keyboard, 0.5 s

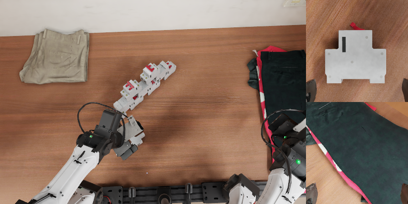R 453 703 182, 52 65 56, 74 -1 -67, 89. L -104 839 174, 34 91 24, 59 0 -81, 89. Camera 904, -1 93 36, 100 1 0

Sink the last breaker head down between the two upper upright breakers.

R> x1 L> d3 f22 w8 k1
